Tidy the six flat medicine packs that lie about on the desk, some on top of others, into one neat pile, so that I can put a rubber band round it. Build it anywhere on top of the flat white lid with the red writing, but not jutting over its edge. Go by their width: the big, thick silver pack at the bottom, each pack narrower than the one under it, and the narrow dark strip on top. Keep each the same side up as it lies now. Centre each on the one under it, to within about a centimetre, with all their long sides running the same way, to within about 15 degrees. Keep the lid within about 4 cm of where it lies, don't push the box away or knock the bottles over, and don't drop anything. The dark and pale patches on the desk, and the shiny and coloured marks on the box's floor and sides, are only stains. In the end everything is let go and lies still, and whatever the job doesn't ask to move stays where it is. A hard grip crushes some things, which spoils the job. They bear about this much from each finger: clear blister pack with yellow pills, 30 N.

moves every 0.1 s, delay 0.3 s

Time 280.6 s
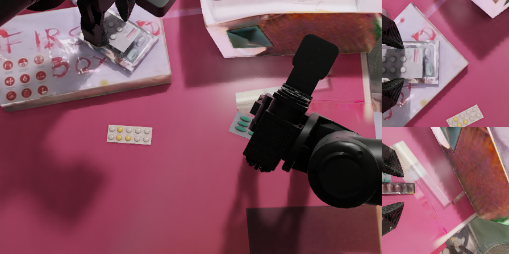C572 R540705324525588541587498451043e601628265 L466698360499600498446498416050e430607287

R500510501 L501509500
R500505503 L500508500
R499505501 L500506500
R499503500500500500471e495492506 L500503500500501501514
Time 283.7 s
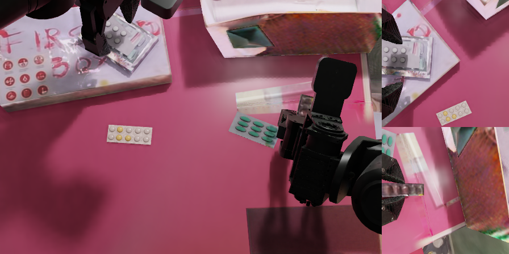C572 R548706323512583555598500479022e610612260 L468696354501600497452497412064e426604286

R501515497 L502501487499496498500
R501508499499500499490 L501501487500496499495
R501505500 L503500486500496499495
R501502501500500500514 L503500486500496498495
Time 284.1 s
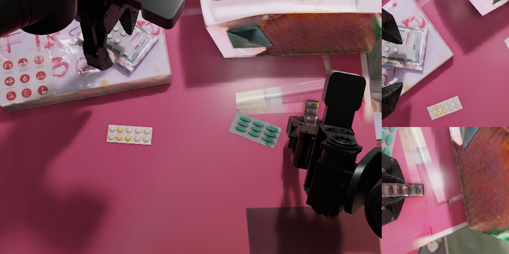C572 R551713323510582557598500482022e612614258 L468697349503600496458498409064e421602284

R502501500500500500514 L502500487500496498500
R502500500500501500511 L501500486500496498500
R502499500500501500505 L502500486500496498500
R499488500500495500500 L502499487500495499500
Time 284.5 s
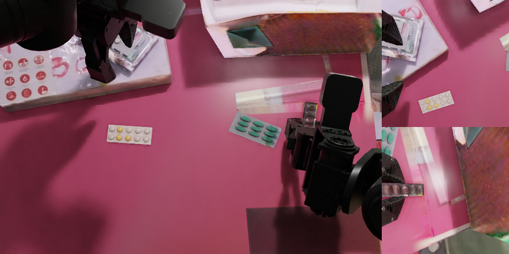C572 R551714323510582556598500482026e612614258 L469697343505600496463498407059e417601283

R495476500501489500500 L503499487500495499500
R493474503503485500505 L503498487500496498500
R491481503503483500505 L502499486500496498500
R491488501502482500506 L502499487500496498500
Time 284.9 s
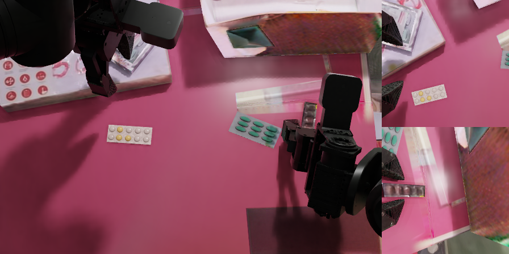C572 R550712322507582556599500488033e613613257 L470697338508600496470498405059e413600281

R491490502502482500500 L503499486500496498500
R492493502502482500506 L502499487500496498495
R493494503502482500500 L502499486500496499495
R494495502502482500506 L502499487500495499495
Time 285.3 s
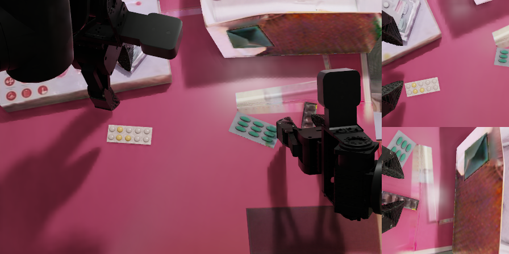C572 R545706322491581558599500515038e616607252 L470697332511599496476499403059e410599280

R493495502502482500500 L503499487500496498500
R493497502502482500505 L502501487500496498500
R492498503502482501500 L502504487500496498500
R493499502502482501505 L502505487500496498500
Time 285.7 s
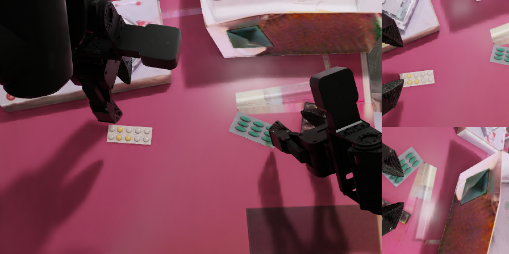C572 R540704321475579555591500542044e618604249 L471697327513599497483499401054e407599279

R493500501501482500500 L502504486500496499500
R492501501501482500506 L502506488500497499500
R490501502502482501500e497502505 L502508491500498499500
R491503501501483501506e497503506 L500510494
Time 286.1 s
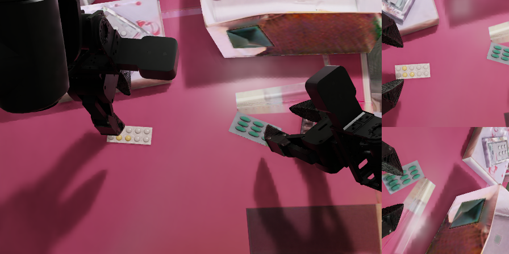C572 R535704321459578547576500565049e618602249 L472698322515599498489500401053e404600277

R492504501501485501500 L501509496499499499500
R494502502501489500500 L500508497
R495503500500491500500 L500507498
R495504500500492501500 L500506499
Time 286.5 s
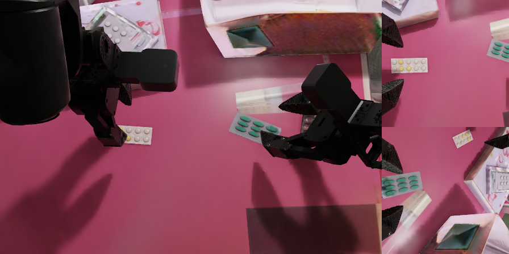C572 R531704321447577536556500583054e617602251 L472701319517599498492500400053e403602277

R496506500500492501500 L500506498500499500500
R497508499500492500500 L500507498
R498505500500496500500 L500505499
R500503500 L500502499
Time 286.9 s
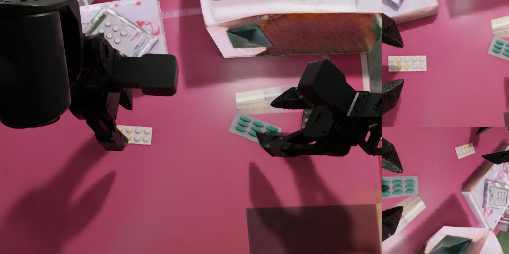C572 R529705321441576529544500590056e615603253 L473704318517598498493499400053e403604277

hold
hold
hold
R499512499500499500500
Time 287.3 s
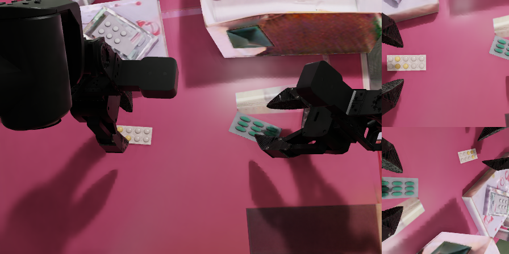C572 R528707321440575526539500592056e614604255 L472705318517598498493499400053e403605277

R498523497500498499500
R499521495
R499513497
R500509501
R500508501
R500506500
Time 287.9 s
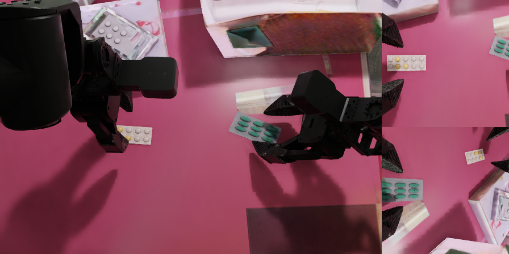C572 R528713320440576525538500593056e612606257 L472705318517598498493499400053e403605277

R500503500501500500477
R500501501501500500477
R500500500500500500482
R502502500500500500492
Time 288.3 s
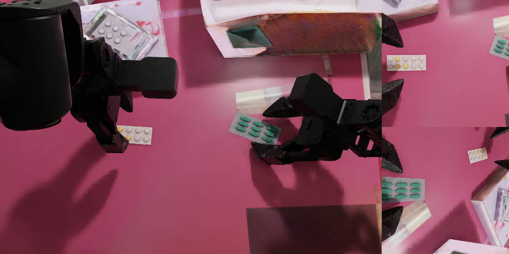C572 R528715320440576525538500593054e612607258 L473705318517598498493499400053e403605277

R503502500500500499494
R502502500500500499494
R502502499499500499494
R502497499499500500504
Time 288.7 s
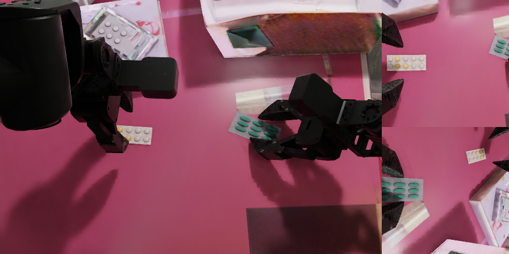C572 R527715320439575525537499593041e612607258 L473705318517598498493499400053e403605277

R502492500
R501481500
R498472501
R497477503
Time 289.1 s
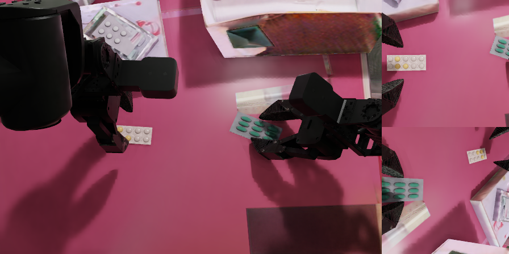C572 R528715320440576524537500593041e612607258 L473705318517598498493499400053e403605277

R497488503
R497495501
R497496501
R497496501
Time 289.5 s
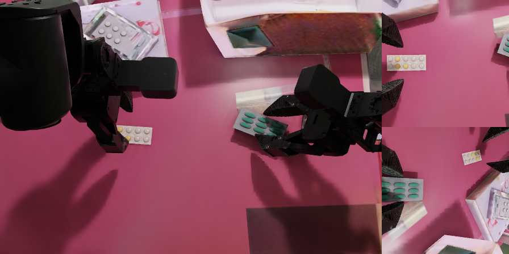C572 R528709320440576524538500593041e613604256 L473705318517598498493499400053e403605277

R497496501
R498497500
hold
hold
hold
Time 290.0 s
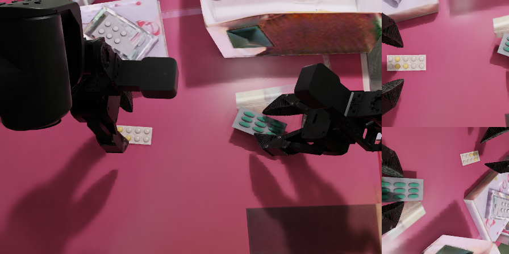C572 R528708320440576524537500593041e613604256 L473705318517598498493499400053e403605277

hold
R489498503500501500500
R478495505500502500500
R469494505500502500500
R467494506500502500500
R467494508500501499500
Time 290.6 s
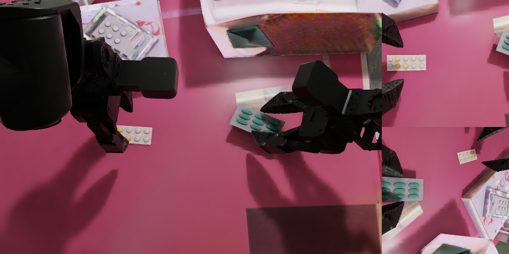C572 R526707321440575526539500592041e612603257 L473705318517598498493499400053e403605277

R467493509500501499500
R468492512500502500500
R469492513500502500500
R470493515500502499500
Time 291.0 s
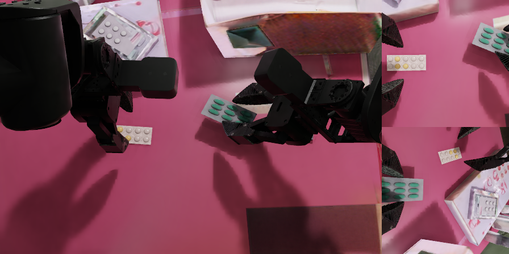C572 R513703324440575528542500591041e606602264 L473705318517598498493499400053e403605277

R470492516500502499500
R470491517501502500500
R471491517
R472492517500502500500
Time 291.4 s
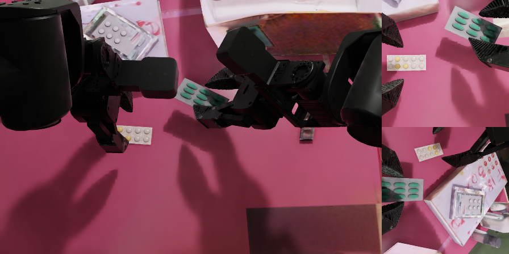C572 R501700330442576529546501589041e597601271 L473705318517598498493499400053e403605277

R472492519
R472492520500502499500
R473492520
R473491521500502500500
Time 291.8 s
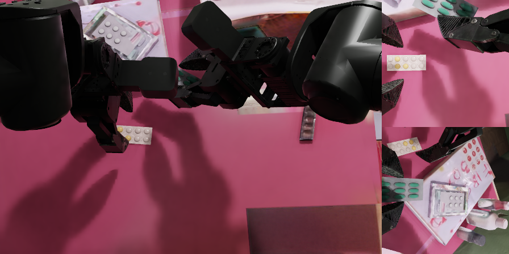C572 R490695338442575532549501587041e587600276 L473705318517598498493499400053e403605277

R473492521
R473494521500502500500
R474495521
R484498513
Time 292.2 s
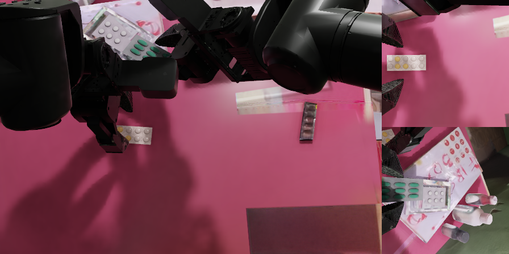C572 R480691346443575533552501586040e576600281 L473705318517598498493499400053e403605277

R487501512500501500500e485511504
R487504513e483514504
R484504511
R488504507500501499500
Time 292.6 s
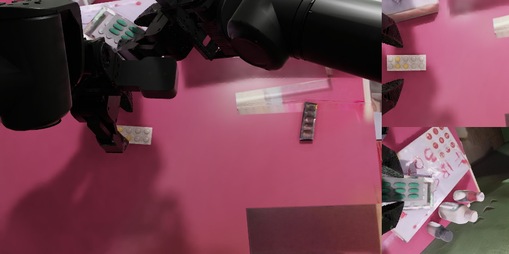C572 R472689354444575534553501585040e566601283 L473705318517598498493499400053e403605277

R493507505
R495509503
R497510502
R497510502e497513501
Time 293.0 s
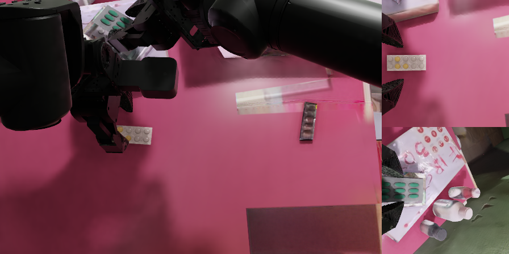C572 R468690358444575535555501584040e561604284 L473705318517598498493499400053e403605277

R498509502e498514501
R496509500
R497509501
R497506501
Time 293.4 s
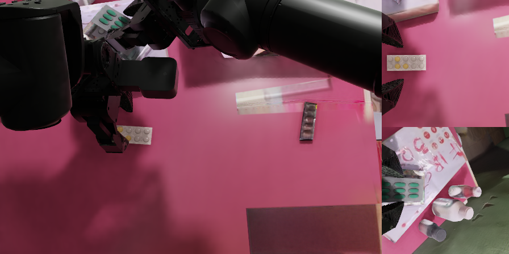C572 R467692360445575536555500584040e559607285 L473705318517598498493499400053e403605277

R499504500
R500503500
R500503499
R500502499
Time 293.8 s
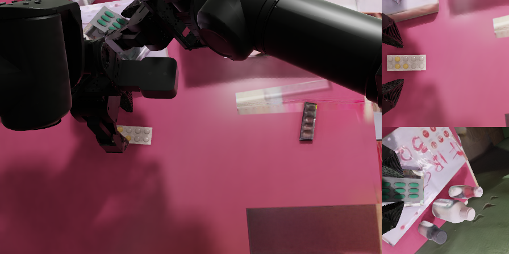C572 R466694360444575535555501584040e558610285 L473705318517598498493499400053e403605277

R500502499
R500502500
R500502500
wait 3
R501507499499500501500 L500514501
R501513499 L499525501501500499500
R502512499 L498522499
R500509499 L498514498
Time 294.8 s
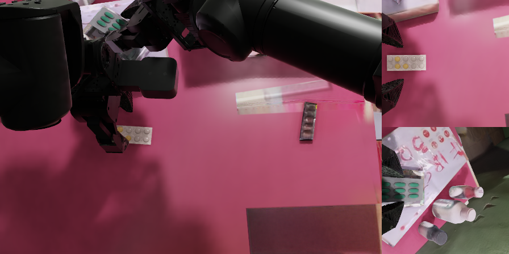C572 R466695360444575535555501584040e557610285 L473706318517598498493500400053e403605277

R499508500 L499510501
R499508499 L500508500
R500506499e502510499 L499506500
R499502500500500500514e503508499 L500503501500500500493
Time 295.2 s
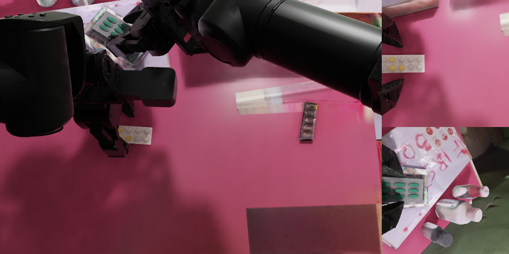C572 R466699360444575535555502584040e557613285 L472713318518598499493500400053e403609277

R500501499499501501514 L499501500500499500493
R502501500500501500511 L500500501500500500486
R501500501500501500505 L500500500500500500486
L500500500500500500486
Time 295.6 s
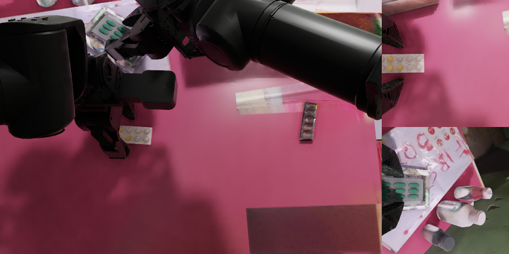C572 R466701360444575535554502584045e557615285 L472715318518598499493500400050e403610278

L500500500500500500486
L500500500500500500489
L499501501500500500492
L499501501500500500494
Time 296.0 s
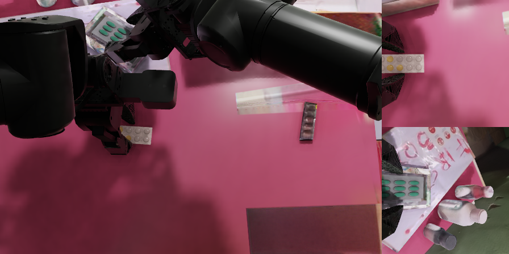C572 R466701360444575535555502584053e557616285 L473714318518598499493500400035e403610278

L499501500500500500494
L499501500500500500494
R501495500 L499496500500500500504
R501490500 L499491500
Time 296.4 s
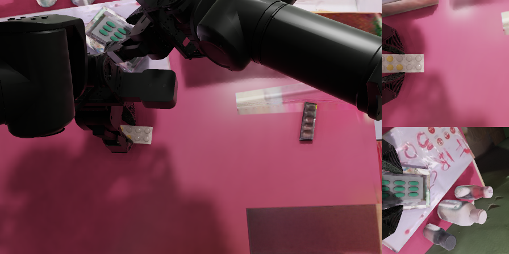C572 R466701360444575535555502583053e557615285 L473714318519598499493500400031e403610277

R500479501 L500481500
R500472502 L501473500
R500480502 L502480502
R500491502 L502491502
L502498499
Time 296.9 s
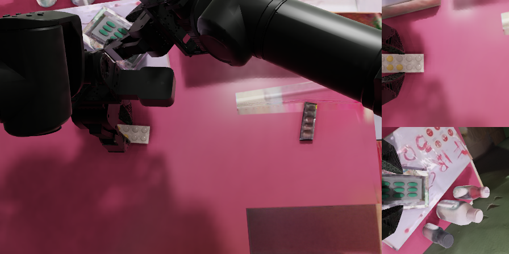C572 R466697359445576535555502583053e558613285 L472710318518598498493499400031e403608277

L502498499
L502498499
L501498500
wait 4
R504486499
R507472497
R506470501
